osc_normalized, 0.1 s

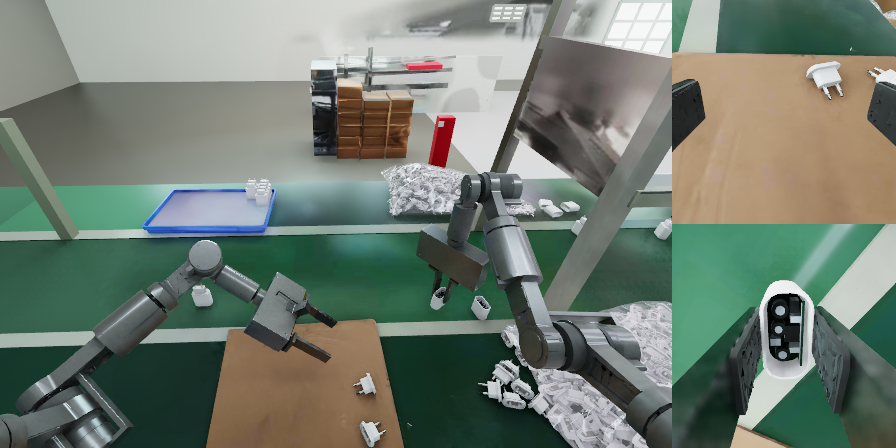R 631 -273 76, 0 0 -100, -77 -64 0, 26. L 498 21 76, -20 -83 -53, -98 13 17, 94. Base. Camera 57 1 710, 81 0 -58, 0 -100 0

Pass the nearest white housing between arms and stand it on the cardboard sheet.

[0.000, 0.000, 0.000, 0.000, 0.000, 0.000, 0.58, 0.031, -0.064, 0.011, -0.083, -0.039, 0.011, -0.99, 0.000, 0.000, 0.000]
